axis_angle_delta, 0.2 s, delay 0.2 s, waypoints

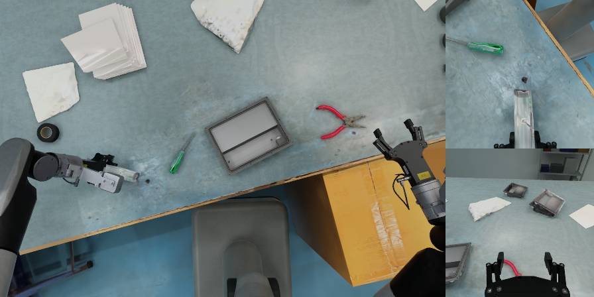R 455 -329 224, 92 25 -30, 27 -96 1, 69. L 374 417 45, -9 -29 -95, -96 29 0, 33. Camera 381 81 908, 6 0 -100, -2 -100 0

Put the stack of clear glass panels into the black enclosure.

left position: 0.4 0.4 1.2; rotation: 0.19 -0.41 0.89 2.8; gripper: 0.0
